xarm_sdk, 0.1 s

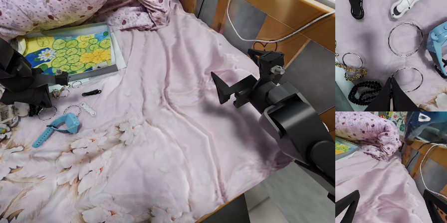R 492 -131 140, 91 42 -5, 41 -85 33, 99. L 445 379 31, -5 2 -100, -97 -22 5, 2. Base. Camera 218 27 401, 48 0 -87, 0 -100 0
right.set_servo_cartesian([492.2, -130.7, 140.2, 98.8, -70.5, 106.4])
right.set_gripper_position(844)
left.set_servo_cartesian([445.2, 379.1, 30.7, 177.2, 1.7, -77.3])
left.set_gripper_position(16)
base.move(0.0, 0.0, 0.0)

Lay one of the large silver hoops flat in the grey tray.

right.set_servo_cartesian([492.5, -130.9, 140.0, 98.8, -70.5, 106.3])
left.set_servo_cartesian([445.0, 378.3, 32.5, 177.4, 1.5, -77.3])
left.set_gripper_position(0)
